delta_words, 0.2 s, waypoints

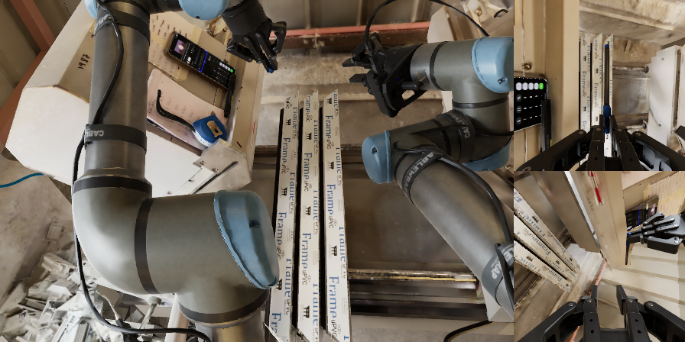R 124 544 676, -56 49 67, -37 -87 32, 32. L -41 548 729, 29 95 7, 95 -29 -9, 11. Camera 1060, -10 78 62, 99 13 0

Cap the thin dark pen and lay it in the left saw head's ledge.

R right 9 up 3 near 5 tipaway 0 open 1 L left 21 up 2 away 17 tipaway 4 cw 1 tipleft 9 close 11
